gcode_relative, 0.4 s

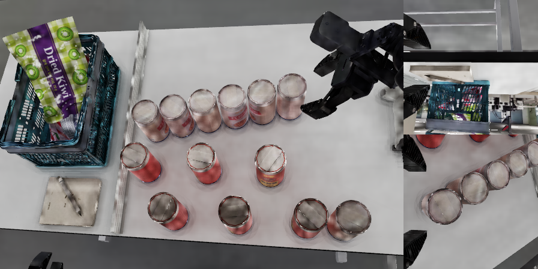R 538 -313 136, 20 49 -85, 93 -37 0, 85. L 183 289 32, 95 -4 -31, 31 -2 95, 54. Camera 145 -206 866, 38 16 -91, 3 -99 -16

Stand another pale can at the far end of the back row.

T1 G91 G1 X10.4 Y3.1 Z-4.3 A-0.1 B-0.1 C-0.9 S85.7
T2 G91 G1 X0.0 Y0.0 Z0.0 A0.0 B0.0 C0.0 S54.8
